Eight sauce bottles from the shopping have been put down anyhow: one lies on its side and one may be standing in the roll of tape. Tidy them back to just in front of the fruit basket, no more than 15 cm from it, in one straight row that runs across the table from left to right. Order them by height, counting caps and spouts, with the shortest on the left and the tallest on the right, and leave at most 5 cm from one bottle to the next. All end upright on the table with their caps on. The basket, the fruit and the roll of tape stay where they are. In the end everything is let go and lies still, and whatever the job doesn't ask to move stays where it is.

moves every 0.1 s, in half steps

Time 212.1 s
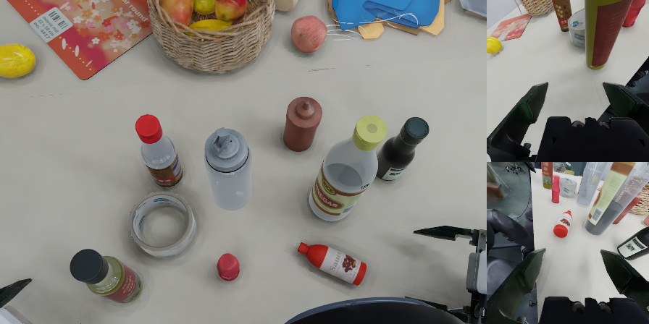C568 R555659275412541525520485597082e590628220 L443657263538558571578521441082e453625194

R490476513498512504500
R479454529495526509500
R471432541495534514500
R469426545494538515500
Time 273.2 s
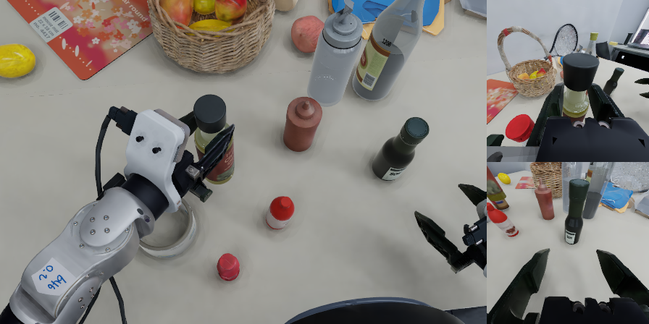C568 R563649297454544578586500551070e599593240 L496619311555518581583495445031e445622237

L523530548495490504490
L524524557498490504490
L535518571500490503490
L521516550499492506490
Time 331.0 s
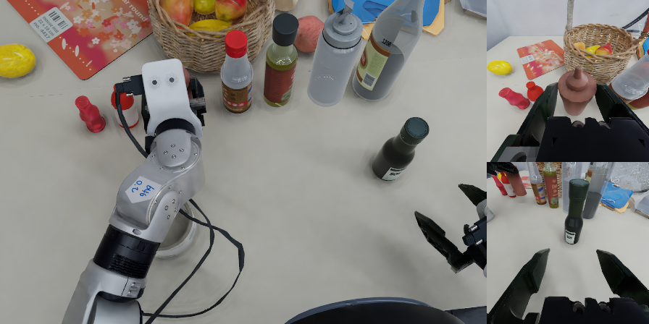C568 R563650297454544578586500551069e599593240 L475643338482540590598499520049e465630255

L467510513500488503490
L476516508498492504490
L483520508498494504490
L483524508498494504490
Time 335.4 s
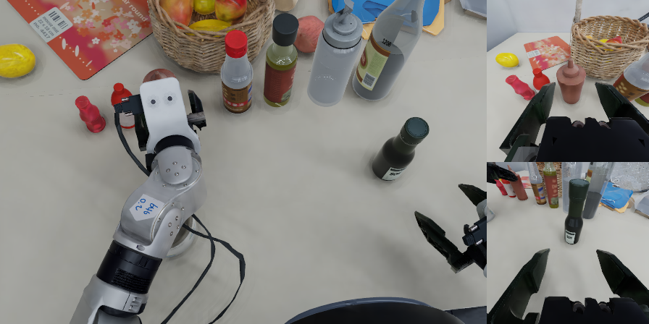C568 R563650297454544578586500551069e599593240 L474647334478539589597501524059e465634251

L537490469497516500500
L551494471496524501500
L564498468494532502500
L578498467491538502500
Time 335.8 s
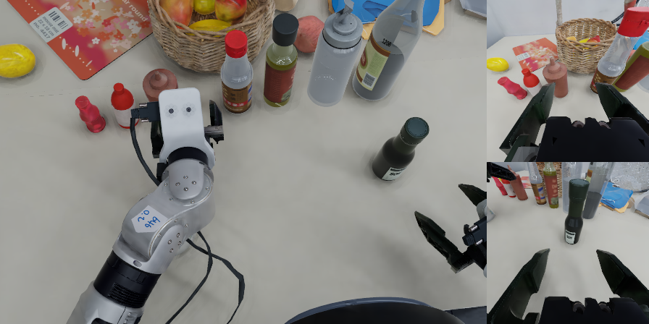C568 R563650297454544578586500551069e599593240 L482644330488540591599501512059e463634249

L582500469491540502500
L561502478491530502500
L561498480494528502500
L568498477492532503500
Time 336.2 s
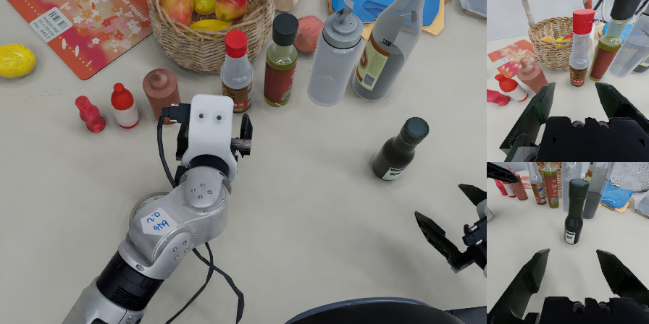C568 R563650297454544578586500551069e599593240 L495643325508543590599503490059e463633250

L560500479494526502500
L564502478493530501500
L570500476493532501500
L560500479493528501500
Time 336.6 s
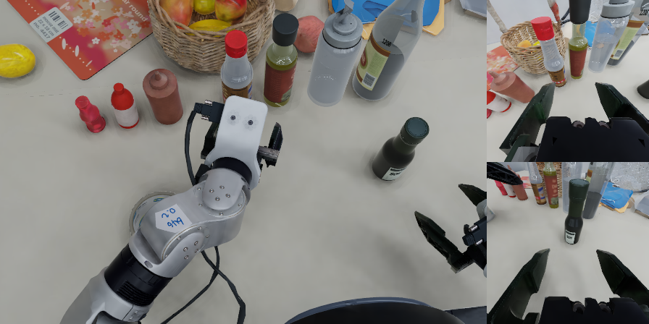C568 R563650297454544578586500551069e599593240 L507642322524545586596503472059e464632253

L564502475493528501500
L569500474491532502500
L561500478493528501500
L561502478491528502500
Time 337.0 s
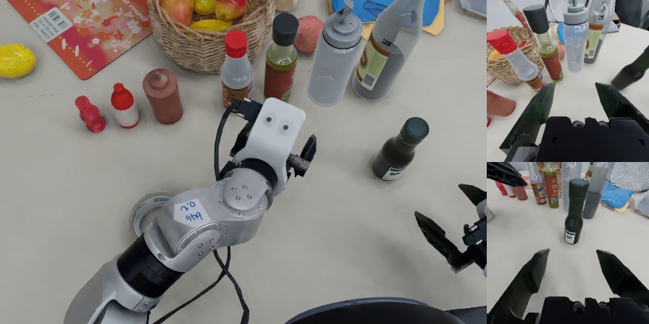C568 R563650297454544578586500551069e599593240 L518640319538547580589503455059e467630256

L567506476490530503500
L560504479491526502500
L560506476491526502500
L560504476491526502500
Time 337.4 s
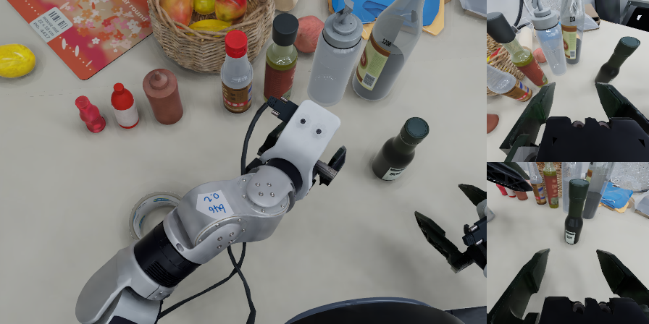C568 R563650297454544578586500551069e599593240 L530639315550550571581503441059e470627260

L558502477491526502500
L552504479491522502500
L542506482491518502500
L537504486491516502500
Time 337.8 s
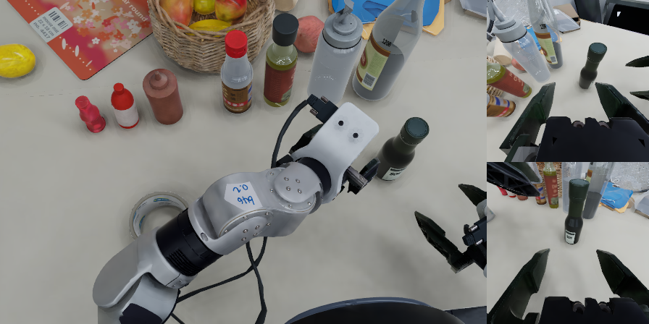C568 R563650297454544578586500551069e599593240 L540638311559552561571502430059e475625263

L530504489494514502500
L522506493494510502500
L519506492496508501500
L516502495496506501500
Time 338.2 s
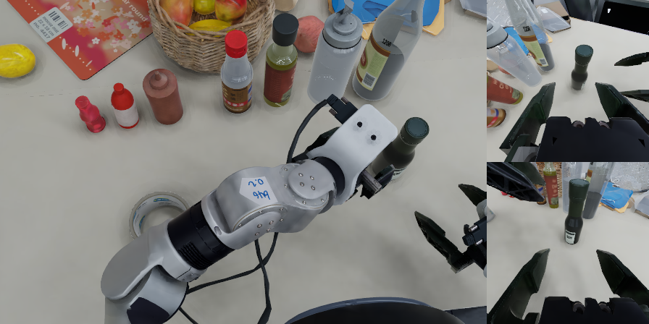C568 R563650297454544578586500551069e599593240 L544638309563554556566501425059e477623264

L513502497497504500500
L513502497497504500500
L513502497497504500500
L510500500
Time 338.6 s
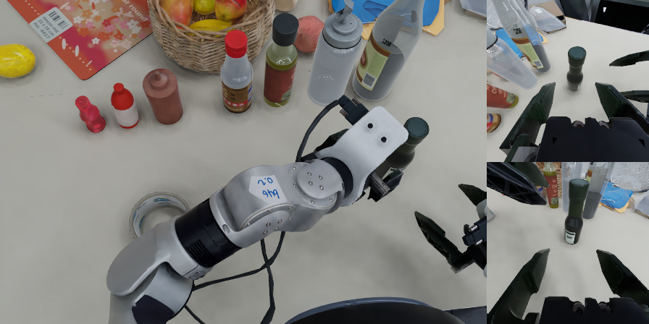C568 R563650297454544578586500551069e599593240 L547638308565555553563501422059e479622265

L504500502
hold
hold
hold
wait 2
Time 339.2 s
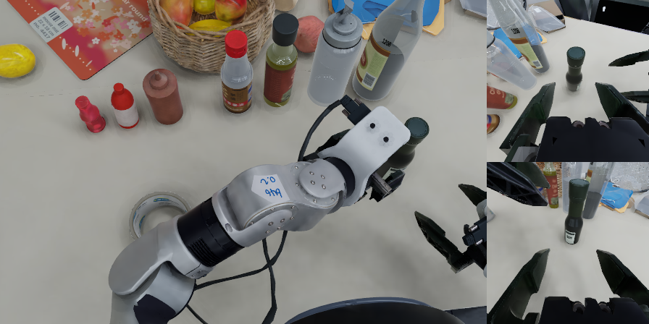C568 R563650297454544578586500551069e599593240 L547638308565555553563500422059e479622265

hold
hold
hold
hold
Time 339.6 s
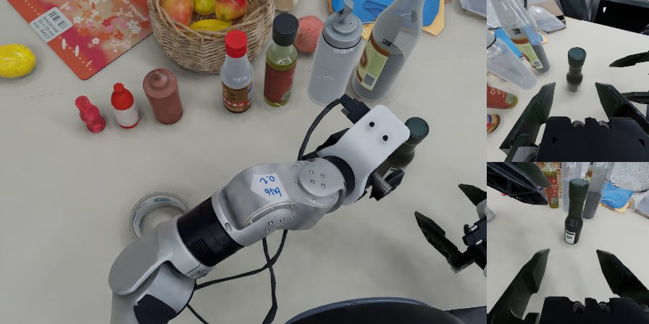C568 R563650297454544578586500551069e599593240 L547638309565555553563500423059e480622265

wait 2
L519508511498502501494
L536514523498502501494
L530514522
L523520523
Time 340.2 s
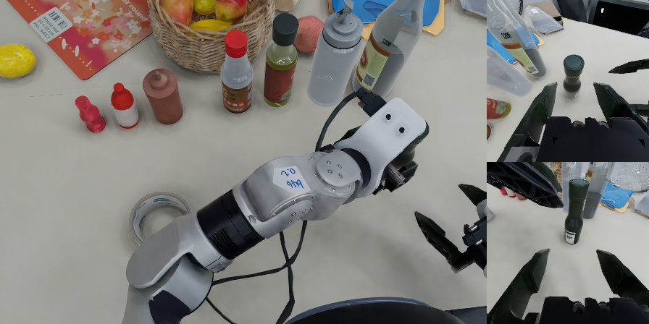C568 R563650297454544578586500551069e599593240 L552639311566555551562498422054e484620266

L522520521
L526518520
L515514513
L510512513
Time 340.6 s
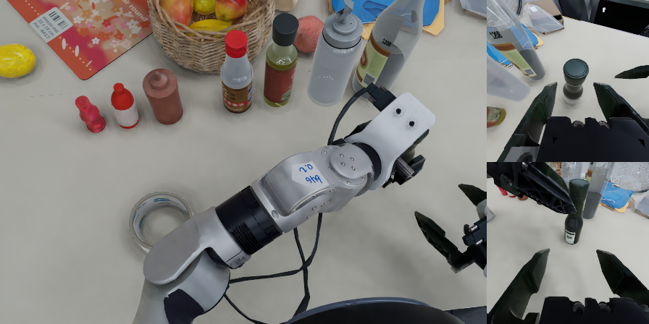C568 R563650297454544578586500551069e599593240 L556642314565555552563498422054e488619267

L511512511
L513512510
L512512509
L510510510
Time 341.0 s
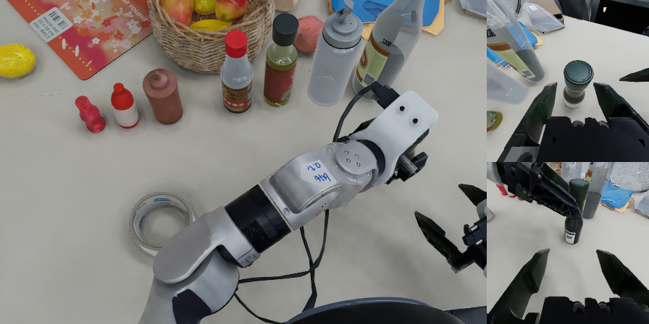C568 R563650297454544578586500551069e599593240 L558644316565555552563498422054e491619267

L510510510
L509508508
L504506505
L501504502
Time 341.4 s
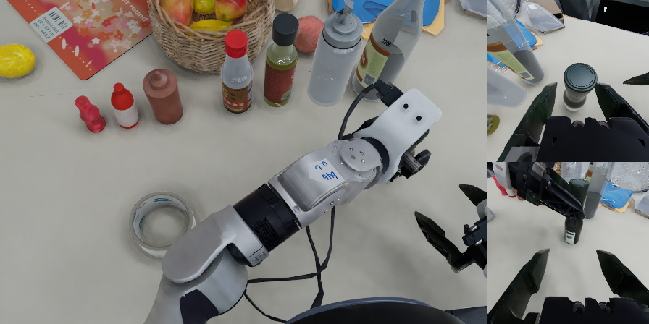C568 R563650297454544578586500551069e599593240 L559645317565555552563498423054e492618267

hold
hold
hold
hold
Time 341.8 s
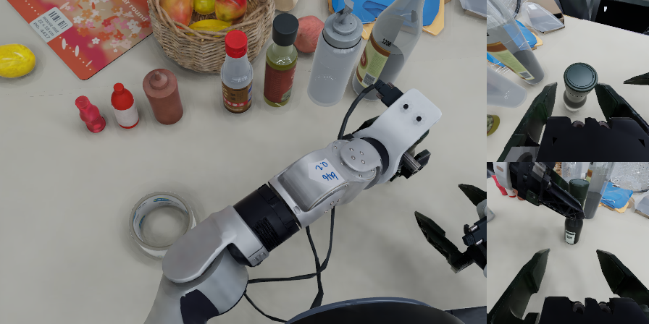C568 R563650297454544578586500551069e599593240 L559645317565555552563499423054e493618267

hold
hold
hold
L500498500502500499493
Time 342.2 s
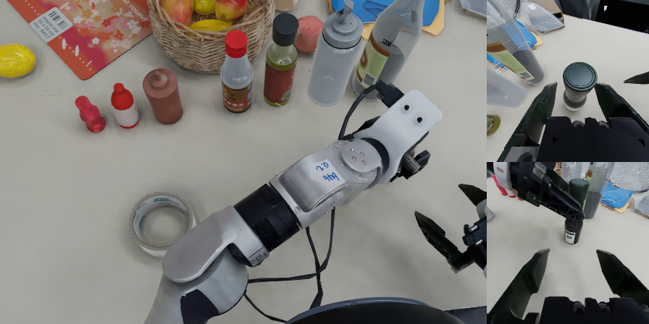C568 R563650297454544578586500551069e599593240 L559645317565555552563499422052e493618267

L500498500502500499493
L502498499500500500486
L502502499500500500486
L500502500498500501486
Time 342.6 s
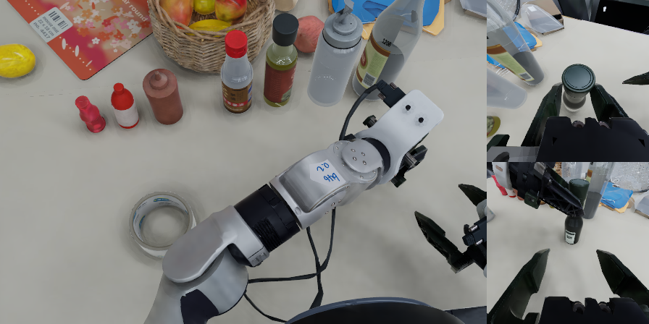C568 R563650297454544578586500551069e599593240 L560644317565555552563500422034e493618267

L500502500500500500486
L498490501500498500486
L500478500500500500486
L500456497499500498493
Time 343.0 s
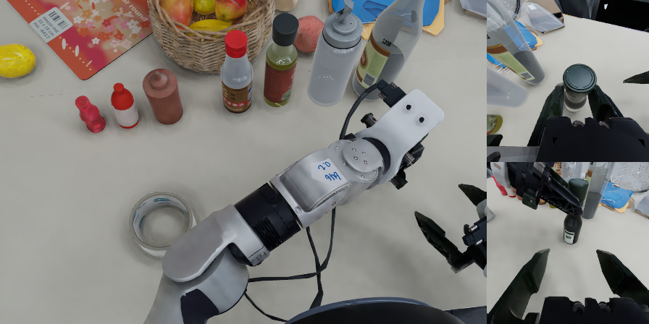C568 R563650297454544578586500551069e599593240 L559644317564556552563501422030e493617267

L504434499499500496493
L507442499501500494493
L506468498
L504486499
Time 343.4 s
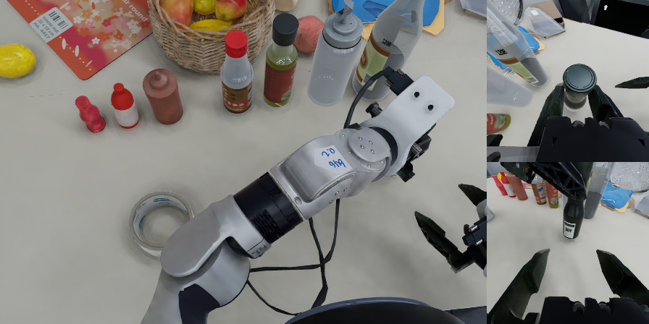C568 R563650297454544578586500551069e599593240 L559638317564557552563500422030e493614268

L506486501
L506486501
L506486501
L506486501
L503490500
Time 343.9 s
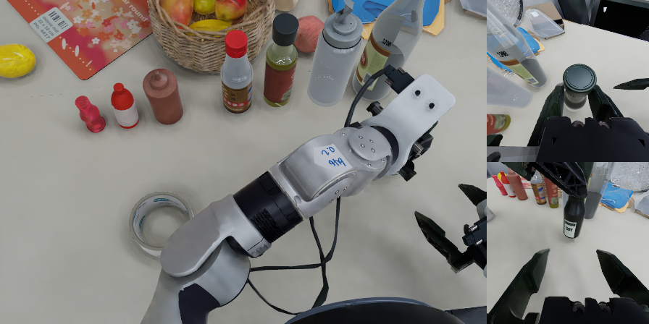C568 R563650297454544578586500551069e599593240 L559637317565556552563499422030e493614268

L503494500
hold
hold
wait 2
L469502506500492500490
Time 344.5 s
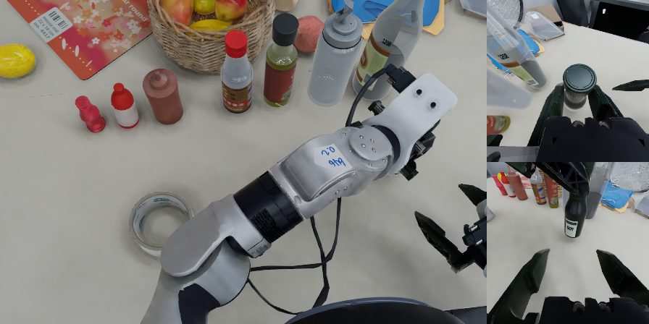C568 R563650297454544578586500551069e599593240 L559636317565555552563499423030e492615268

L440506514500484500490
L418510516498480501490
L450508504498488501490
L451502503500488500490
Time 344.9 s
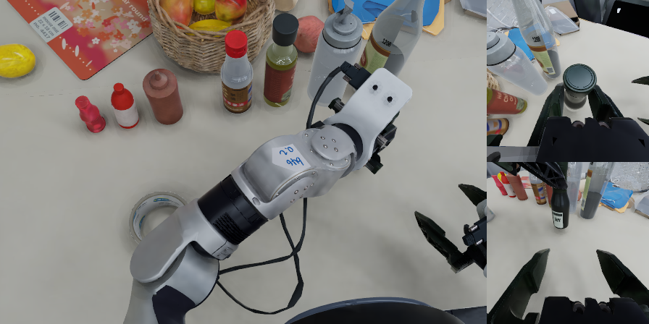C568 R563650297454544578586500551069e599593240 L548637320559555560571500430030e484618267

L441504506500484500490
L420508512498478501490
L448506508498486501490
L451502505499486498490
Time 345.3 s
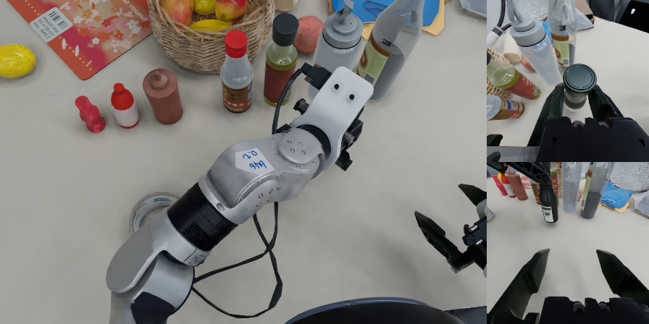C568 R563650297454544578586500551069e599593240 L537638322552555566578501438030e478621266

L439504510499482498490
L420508514499476498490
L445504510500484500490
L449502509500486500490
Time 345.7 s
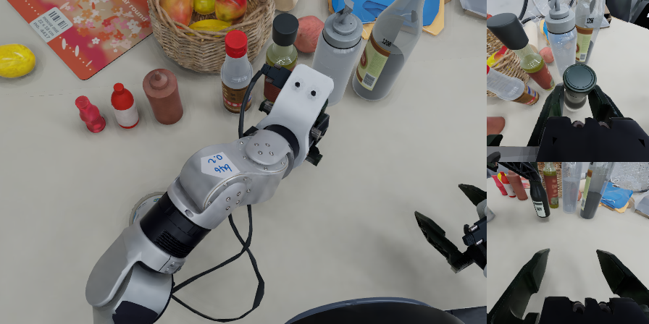C568 R563650297454544578586500551069e599593240 L526638324544555571585500447030e473623263

L439502512497482500490
L418508516497476500490
L442506510498482501490
L446504509500484500490
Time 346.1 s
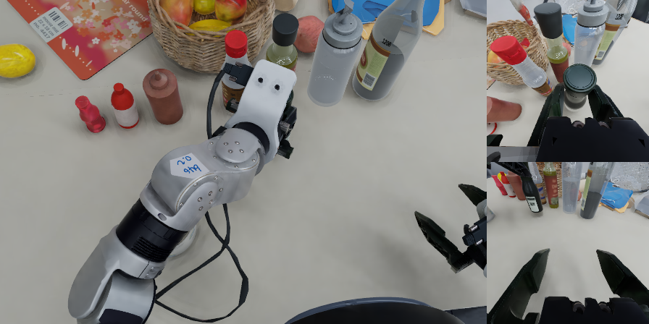C568 R563650297454544578586500551069e599593240 L515639327535555576591500457030e468624261

L437504511500480500490
L418508516497474500490
L443504511498482501490
L445502515499482498490
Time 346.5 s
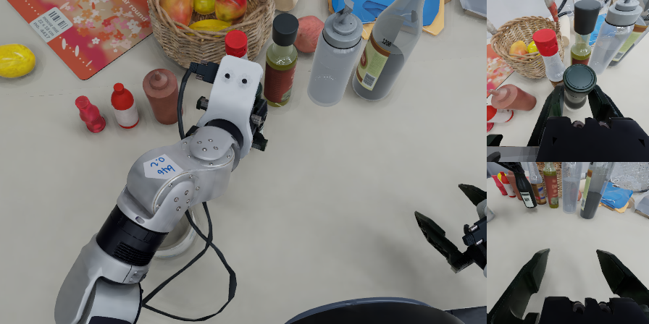C568 R563650297454544578586500551069e599593240 L504639329527555579595500468030e465624260

L435508518497478500490
L429508520497476500490
L436506525498476501490
L444504529498476501490
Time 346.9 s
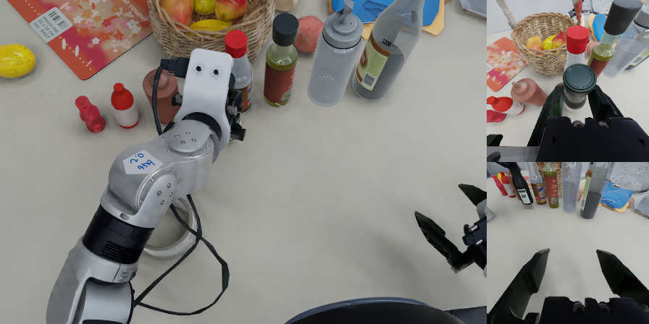C568 R563650297454544578586500551069e599593240 L495639333517555582598499480030e464623259

L449504535498476501490
L455498540500476500490
L466500541500478500490
L471506541500478503490
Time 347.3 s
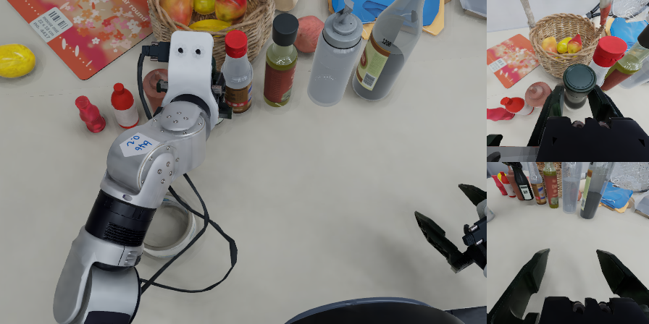C568 R563650297454544578586500551069e599593240 L488639339507555583600499493030e466621262

L480506526500486503490
L484516518498490504490
L490520513498492504490
L492520516500492503490
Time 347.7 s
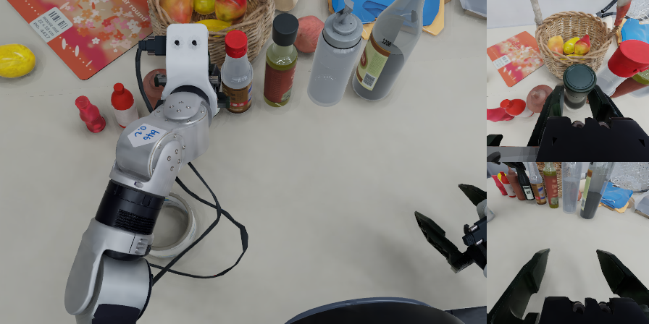C568 R563650297454544578586500551069e599593240 L486641343501556583600499500030e469620263

L494514512
L495514506
L497514502
L500516500
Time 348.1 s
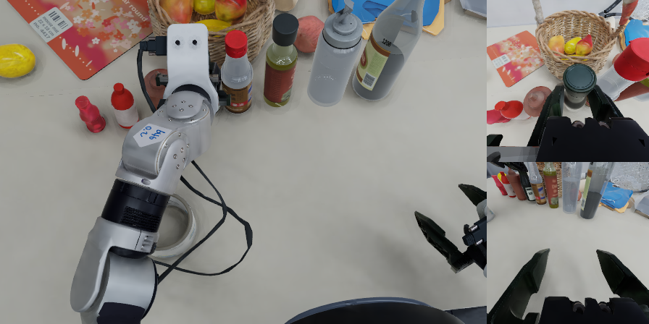C568 R563650297454544578586500551069e599593240 L486642344500555584600498501030e470621264

L496524498
L496524498
L499514498
L499510498
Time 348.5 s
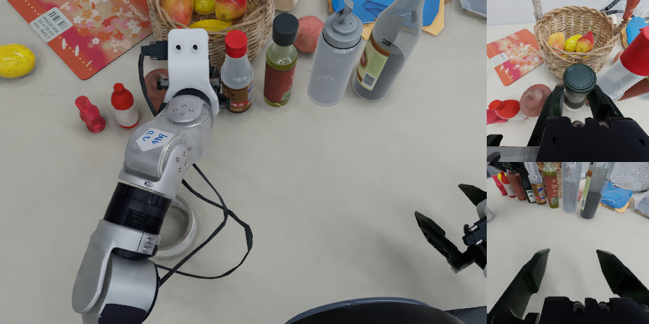C568 R563650297454544578586500551069e599593240 L486644344500555584600498502030e470621263

L498508497
L498508497
L498508497
L498508497
L498508497
L498508497
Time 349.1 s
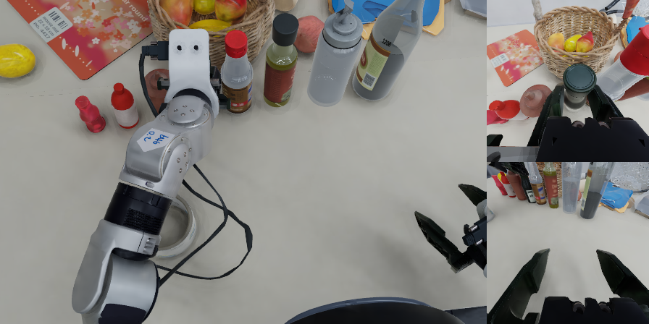C568 R563650297454544578586500551069e599593240 L486644344500554584600499501030e470622263

L498508497
L499506498
L499506498
L499506498
L499506498
L499506498
L499506498
L499504498
L499504498
L499504498
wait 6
L500502500498500501514
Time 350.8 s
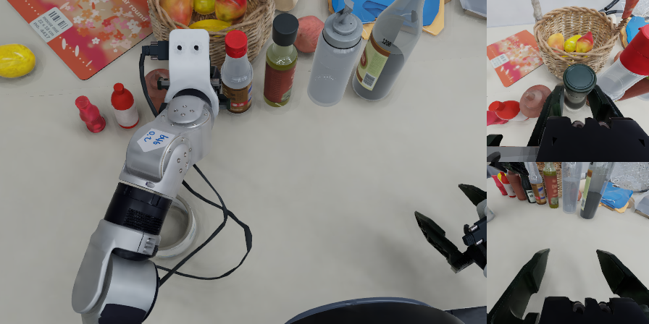C568 R563650297454544578586500551069e599593240 L486645344500555584600500501031e470622263

L500502500500500500511
L500498500500500500507
L506480508509500498500
L506480508509500498500
